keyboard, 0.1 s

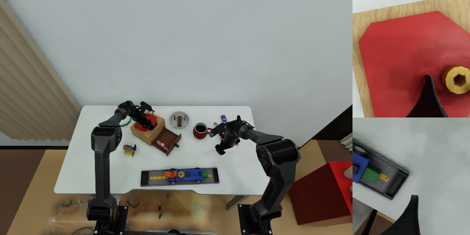R 242 898 422, 1 100 2, 81 -2 59, 74. L -178 944 601, 38 92 13, 70 -19 -69, 47. Camera 1065, -1 82 57, 100 1 0

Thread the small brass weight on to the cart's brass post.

-
